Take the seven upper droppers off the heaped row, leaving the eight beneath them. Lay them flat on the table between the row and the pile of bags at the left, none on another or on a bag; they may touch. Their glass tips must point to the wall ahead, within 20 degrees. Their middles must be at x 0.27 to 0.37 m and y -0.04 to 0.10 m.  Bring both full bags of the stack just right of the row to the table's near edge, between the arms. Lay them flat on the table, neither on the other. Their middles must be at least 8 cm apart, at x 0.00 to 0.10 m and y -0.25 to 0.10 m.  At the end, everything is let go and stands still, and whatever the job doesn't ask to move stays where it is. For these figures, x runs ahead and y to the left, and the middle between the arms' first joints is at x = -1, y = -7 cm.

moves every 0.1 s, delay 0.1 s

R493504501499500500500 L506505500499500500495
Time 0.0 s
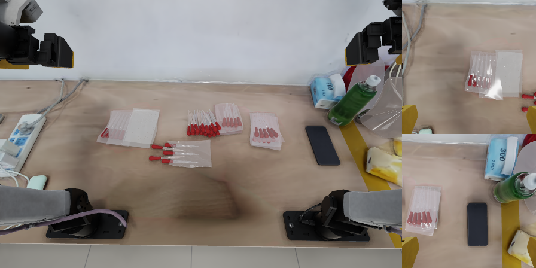C557 R588564336502588548600498499094 L410566338502588547600498498094

R486508502497500500500 L513511500498500500495
R476513504496500501500 L522519501497499500494
R470516506495500501500 L528521501497498501494
R470517507495502501500 L527519500498497501494
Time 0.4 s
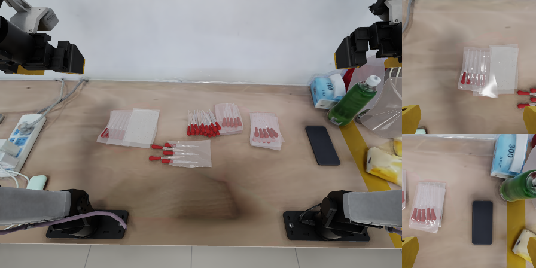C557 R582567336500590544600499502094 L417571339505590543600497495087

R470518509495503501500 L526518499499495501494
R469519509495504500500 L525519500499494501494
R467520509494503500500 L527521500498494501494
R477514507496504500500 L518514500500494501494
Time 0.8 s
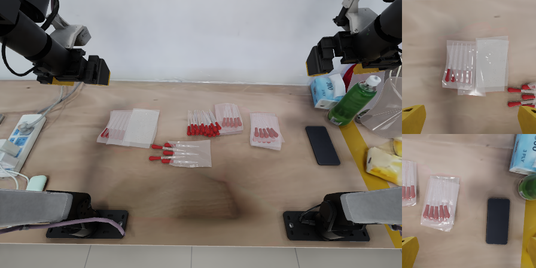C557 R571574338499593537600499504094 L428580339505593537600497494078

R478515508496504500500 L518516501499494501494
R475516510496503500500 L522520503498495502494
R468521511495502501500 L528525503497496501494
R477517509496503501500 L519520503497495501494
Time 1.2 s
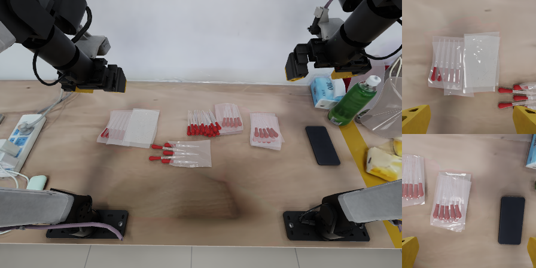C557 R562580341499595531600500504094 L436586338504594535600498494069

R478517509496503501500 L519520503497495501494
R476518512497502501500 L523521504498495501494
R469523515496501501500 L530527504497496502494
R477517511497501500500 L520522503497496502494
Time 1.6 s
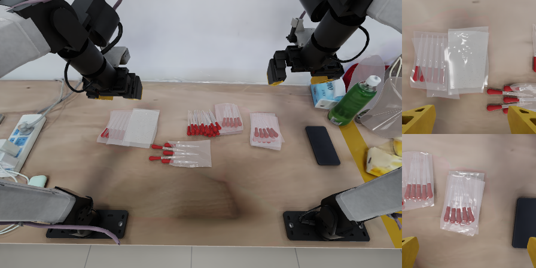C557 R553586344498597526600501504094 L445593339503595530600498495060

R478517512497502501500 L520521503497495501494
R476517516498502501500 L523522504498496501494
R471521519497501501500 L530527503497497501494
R476513516 L521522502497497502494
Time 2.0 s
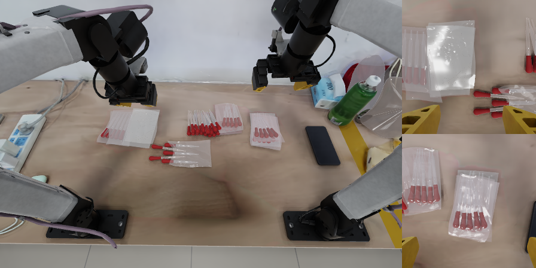C557 R546595347499598519600500504094 L454601339502597526600499496051

R475510519500501503500 L519520502497496502494
R472510522500501504500 L522519504498496501494
R466516525499500504500 L528523505498497501494
R474512517499500503500 L520515506500497500494
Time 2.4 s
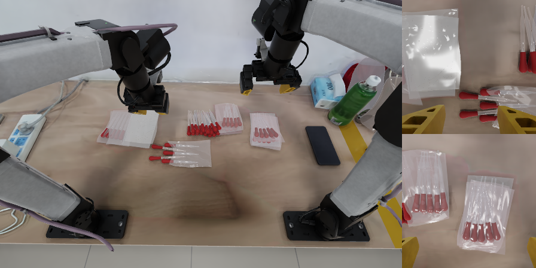C557 R540603352500599514600499504094 L462609338500598520600500496043

R473512517499500504500 L515507506501497499494
R470511521499500505500 L512502507502497499494
R465516524498500505500 L514503507502498499494
R471514516498500505500 L513501508502498499494
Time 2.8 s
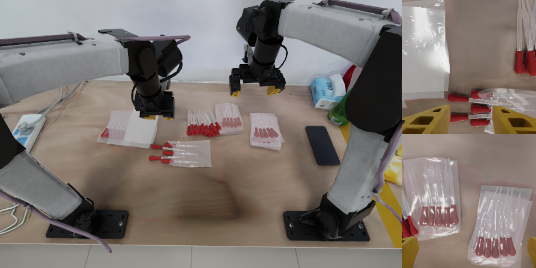C557 R534610357500600510600499504094 L465614338499599516600502498034

R474511513498500505500 L510497509503498498494
R475506515499500505500 L508494509504499498494
R475506515500500505500 L507494509504499498494
R477508511498499504500 L506494508504499498494
